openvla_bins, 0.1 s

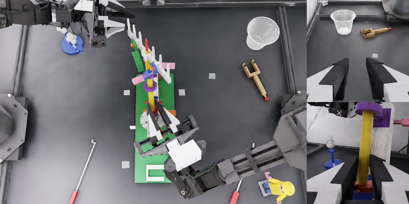R -1 11 649, -43 -90 9, 89 -41 17, 13. L -57 -201 676, 98 4 19, 2 96 -30, 21. Camera 800, -1 -29 -96

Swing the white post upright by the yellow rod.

128 130 128 132 128 128 0 128 128 128 128 128 128 92
